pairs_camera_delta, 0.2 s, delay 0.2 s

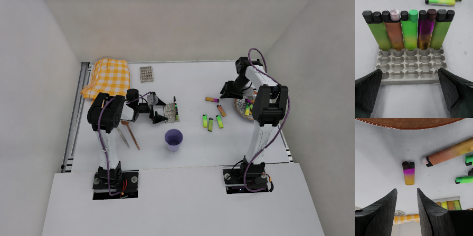R 256 -129 1035, -19 43 88, -19 86 -46, 29. L -69 -40 1026, 97 -4 23, 14 88 -46, 90. Camera 917, 2 -47 -88

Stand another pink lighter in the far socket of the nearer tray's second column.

R: position x=+0 y=+15 z=+24 rotation rx=+0.1 ry=-0.3 rz=+0.1 grip=+3 | L: position x=-1 y=+6 z=+7 rotation rx=-1.0 ry=-1.4 rz=+0.2 grip=-1
